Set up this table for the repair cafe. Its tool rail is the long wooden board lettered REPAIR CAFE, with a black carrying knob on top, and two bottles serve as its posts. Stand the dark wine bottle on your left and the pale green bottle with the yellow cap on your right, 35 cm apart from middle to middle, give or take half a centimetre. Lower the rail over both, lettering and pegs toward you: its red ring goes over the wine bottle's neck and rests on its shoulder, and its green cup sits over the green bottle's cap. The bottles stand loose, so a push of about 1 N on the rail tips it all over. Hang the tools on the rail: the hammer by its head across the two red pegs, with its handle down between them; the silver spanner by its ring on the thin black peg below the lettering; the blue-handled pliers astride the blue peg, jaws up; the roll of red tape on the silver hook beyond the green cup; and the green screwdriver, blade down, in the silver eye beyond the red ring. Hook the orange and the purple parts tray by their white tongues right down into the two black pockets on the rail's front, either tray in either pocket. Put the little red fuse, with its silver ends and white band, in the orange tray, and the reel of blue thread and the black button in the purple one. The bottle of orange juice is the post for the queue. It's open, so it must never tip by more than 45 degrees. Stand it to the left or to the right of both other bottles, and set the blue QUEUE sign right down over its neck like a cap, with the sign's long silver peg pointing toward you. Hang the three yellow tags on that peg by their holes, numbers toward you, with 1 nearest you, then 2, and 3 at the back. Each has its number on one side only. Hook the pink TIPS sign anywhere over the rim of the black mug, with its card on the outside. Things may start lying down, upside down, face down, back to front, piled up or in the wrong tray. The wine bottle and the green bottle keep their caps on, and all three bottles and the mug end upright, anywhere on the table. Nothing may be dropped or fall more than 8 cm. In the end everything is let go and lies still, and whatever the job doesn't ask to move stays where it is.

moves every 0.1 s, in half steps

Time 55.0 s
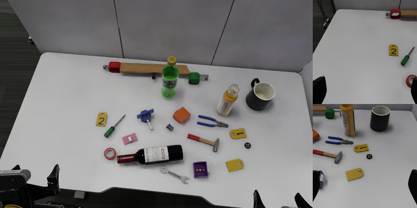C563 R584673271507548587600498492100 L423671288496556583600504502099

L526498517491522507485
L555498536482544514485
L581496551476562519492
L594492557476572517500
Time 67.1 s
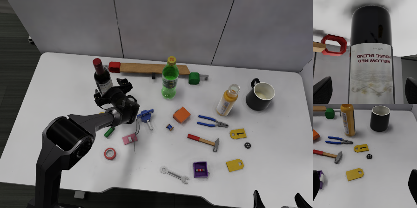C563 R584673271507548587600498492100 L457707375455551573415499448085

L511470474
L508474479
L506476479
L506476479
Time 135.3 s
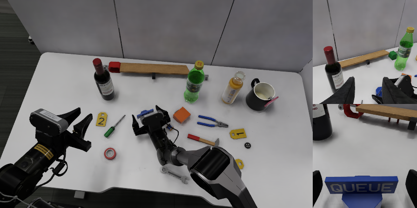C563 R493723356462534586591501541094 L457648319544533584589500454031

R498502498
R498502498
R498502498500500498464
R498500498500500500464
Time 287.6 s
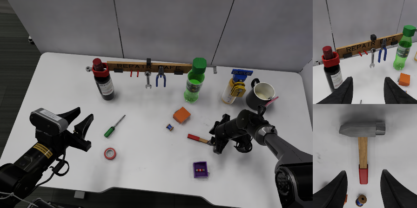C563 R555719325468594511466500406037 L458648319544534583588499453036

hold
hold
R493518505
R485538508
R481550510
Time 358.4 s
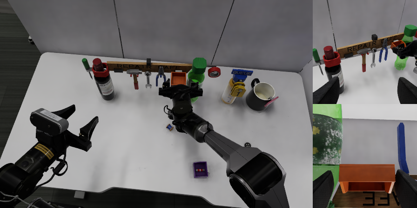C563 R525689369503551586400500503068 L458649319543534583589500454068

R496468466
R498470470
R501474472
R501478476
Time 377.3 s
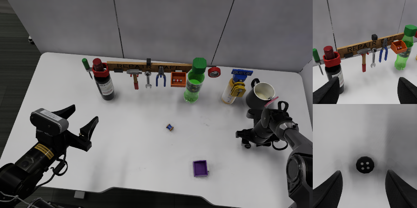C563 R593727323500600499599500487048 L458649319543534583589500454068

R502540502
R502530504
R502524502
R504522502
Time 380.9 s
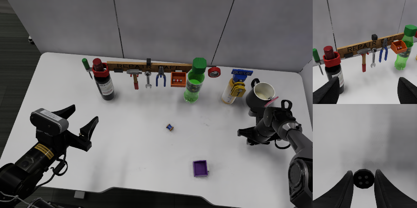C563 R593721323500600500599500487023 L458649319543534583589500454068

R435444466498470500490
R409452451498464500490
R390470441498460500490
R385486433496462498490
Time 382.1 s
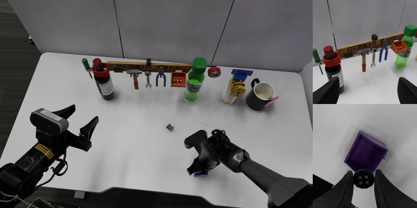C563 R545717299501600499587500550023 L458649319543534583589500454068

R483546490500490500490
R493528495
R498514496
R500512498
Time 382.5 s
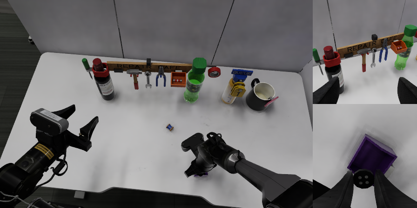C563 R543720299501600499586500551023 L458649319543534583589500454068

R502512498
R502510498
R500506498
hold
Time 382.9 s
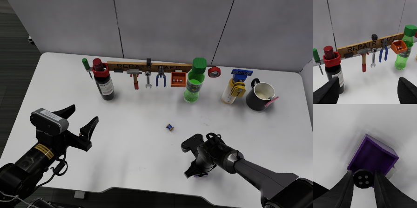C563 R543721298501600499586500552023 L458649319543534583589500454068

hold
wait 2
R502508500
R502516500
R502522502
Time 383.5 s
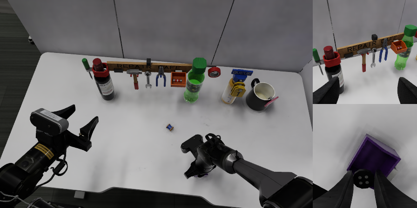C563 R543723298501600498585500552023 L458649319543534583589500454068

R500524502
R502524504
R502522504
R502514504
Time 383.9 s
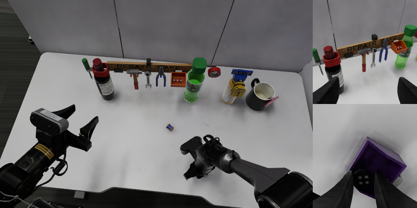C563 R543727298501600498585500552023 L458649319543534583589500454068

R502506504
R502502502502500500514
R502500502500500498508
hold
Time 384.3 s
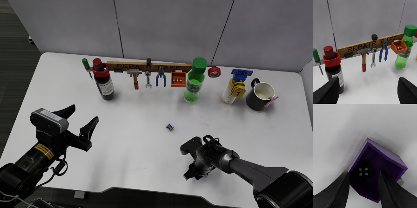C563 R543728298501600498585500552031 L458649319543534583589500454068

hold
hold
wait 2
R498488502
R500478502
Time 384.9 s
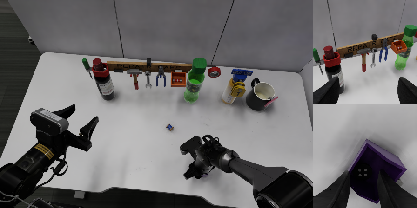C563 R543727298501600498585500553030 L458649319543534583589500454068

R500470500
R500464498
R500460498
R500458498
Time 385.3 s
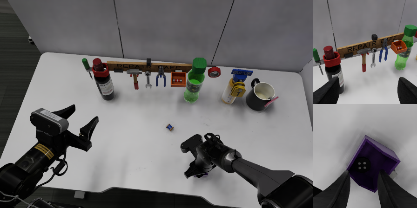C563 R544723298502600498585499552030 L458649319543534583589500454068

R500452498
R498446498
R498460498
R498478496
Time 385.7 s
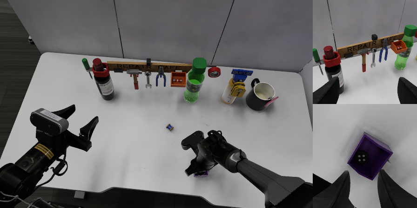C563 R544716299502600498585499552030 L458649319543534583589500454068

R498490496
R498492496
R498492496
R498492496
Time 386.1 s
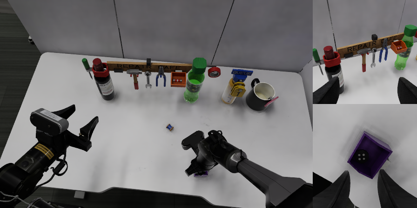C563 R544716299502600498585499552030 L458649319543534583589500454068

R496494497
R498496498
R498498498
hold
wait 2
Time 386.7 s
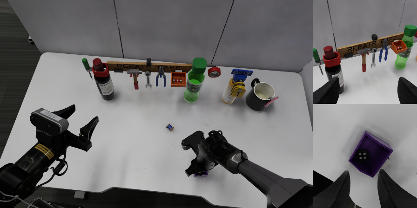C563 R544715298502600499585499552030 L458649319543534583589500454068

R492474513502518502516
R483448526502538504516
R468444550505558505508
R458454568505570505500
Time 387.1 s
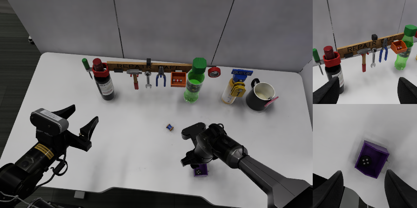C563 R541709303500600501593500538046 L458649319543534583589500454068

R451476580505574505500
R448494587502576504500
R444506589502576504500
R445512591503576506500
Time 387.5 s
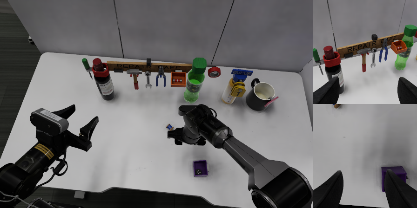C563 R530705320497600506599504490046 L458649319543534583589500454068

R447522593503576506500
R449530595504576503500
R454544586504574502500
R461554579504570502500
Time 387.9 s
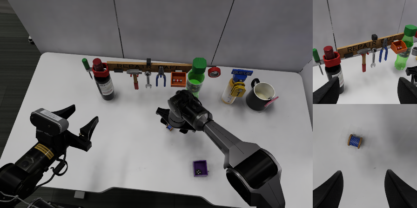C563 R520710335497599510586508450046 L458649319543534583589500454068

R474560555502556502500
R486560538502542502500
R496542521502524500500
R500522514504510500500
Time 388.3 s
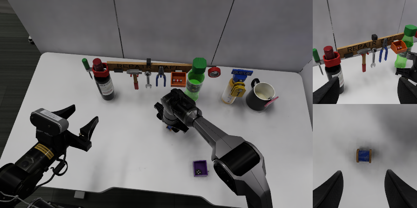C563 R518718339499600509572507431046 L458649319543534583589500454068

R501510512
R501506512
R501506510
R501506510
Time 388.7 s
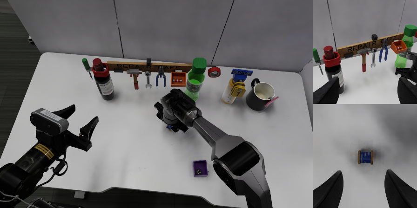C563 R518718340499599511572508431046 L458649319543534583589500454068

R501506508
R500504504
R500502502
hold
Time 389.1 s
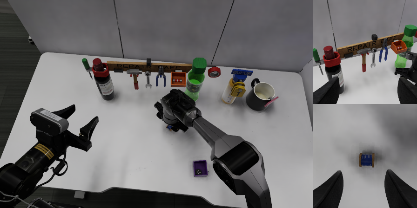C563 R518719341500599512572508432046 L458649319543534583589500454068

hold
R502518502496500497500
R504534503493502495500
R506546501491502493500
R510550499489502493500
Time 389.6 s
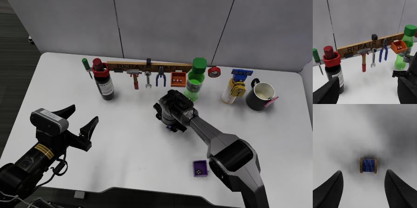C563 R517724342501600509573506432046 L458649319543534583589500454068

R508540499491502493500
R508532499491502495500
R508524497493502495500
R510522497494502497500
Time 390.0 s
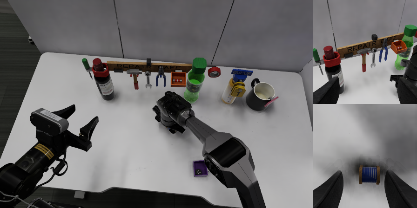C563 R517730342503600507573502432046 L458649319543534583589500454068

R509514495494502497500
R508506497
R508500497
R509498495
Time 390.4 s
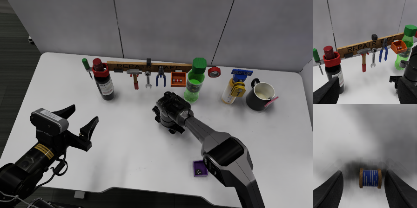C563 R517731342504600506573502431046 L458649319543534583589500454068

R509500495496502498464
R509500495496502498464
R509500495498502498479
R507500495498502498490
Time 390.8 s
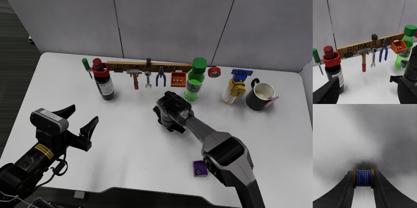C563 R517731342504600506573501431021 L458649319543534583589500454068

R503500496498500500490
R503500496498500500490
R502480496502500502490
R502458496507500505490
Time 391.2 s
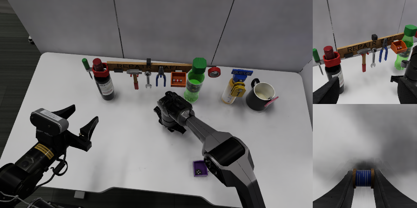C563 R518730341505600505572500431021 L458649319543534583589500454068

R498438498511498509490
R494424503516498512490
R493446507513498510490
R491472507509498507490
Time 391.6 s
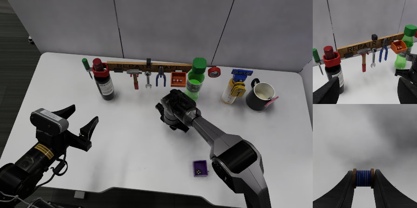C563 R519720341501600510572506431021 L458649319543534583589500454068

R491492507504498503490
R491498505
R491498505
R491498507
R493498505
R493498505
R493498505
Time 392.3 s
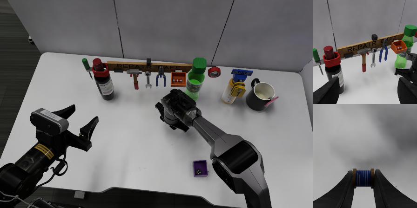C563 R519720341501599511572507431021 L458649319543534583589500454068

R494498503
hold
hold
hold
R509476489500490498490
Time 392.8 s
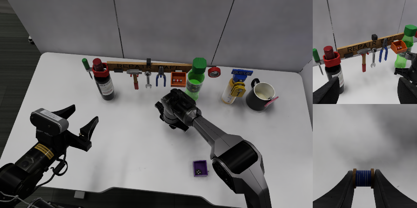C563 R518720342500599511573508432021 L458649319543534583589500454068

R517452476498480496490
R534444450497468494490
R548448428495460495490
R560466410495456493490
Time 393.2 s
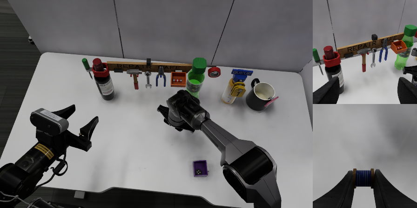C563 R523711334499599511584506446021 L458649319543534583589500454068

R561482406495456493490
R561494408497456494490
R561500408497456494490
R560510410497456494490
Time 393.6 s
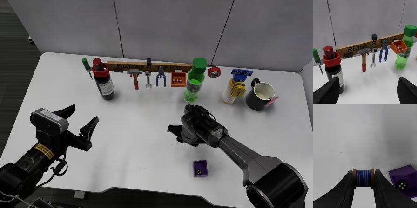C563 R533710318500600508595502469021 L458649319543534583589500454068

R560518412499456494490
R555532421499456494490
R552544429500456496490
R536550451500464496490
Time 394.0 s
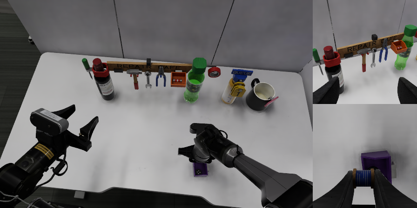C563 R541715305500600506600500493021 L458649319543534583589500454068

R525552471500474496490
R513532488502486498490
R509518495502492498490
R509510495
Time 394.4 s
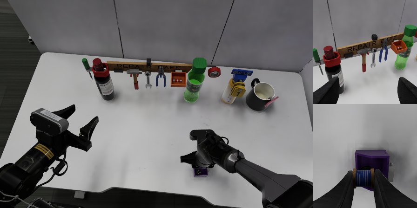C563 R542719303499600507600500501021 L458649319543534583589500454068

R509508495
R509508495
R509506495
R507506495
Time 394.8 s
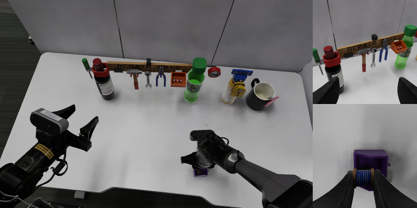C563 R543720303500600507600500502021 L458649319543534583589500454068

R505504495
R504502498
hold
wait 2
R500508500
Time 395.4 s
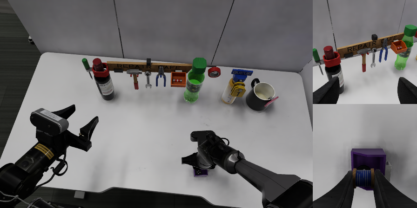C563 R544720302501600506600499502021 L458649319543534583589500454068

R500516502
R500522502
R500524502
R498524502
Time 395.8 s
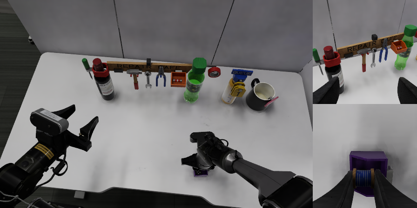C563 R544723302501600506600499503021 L458649319543534583589500454068

R498524502
R498524500
R500524500
R500516500
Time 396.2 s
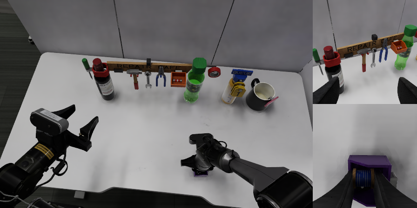C563 R544727302501600506600499504021 L458649319543534583589500454068

R500506502
R500500502500502500514
R500500500500502500508
hold
